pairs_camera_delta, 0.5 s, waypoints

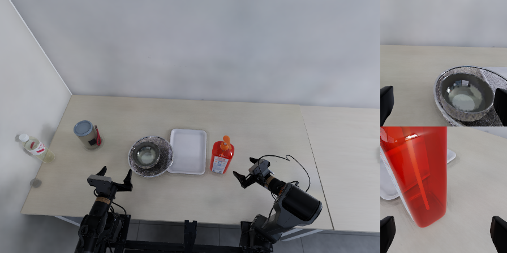R 240 180 997, -57 -33 75, 78 -51 36, 100. L -292 179 898, 13 -68 72, 99 10 -9, 100. Camera 1055, 1 -54 -84

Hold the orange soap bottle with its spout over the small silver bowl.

R: position x=-9 y=+3 z=+3 rotation rx=+0.9 ry=-3.6 rz=-4.8
